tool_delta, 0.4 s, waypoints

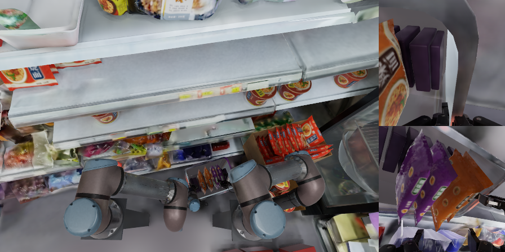R 268 1590 302, -67 64 37, -64 -25 -73, 65. L 35 1750 272, -10 81 58, -94 11 -31, 5. Camera 1934, 2 91 41, 100 -2 0

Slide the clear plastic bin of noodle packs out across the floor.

R500500500500500500501 L520518484494499492495
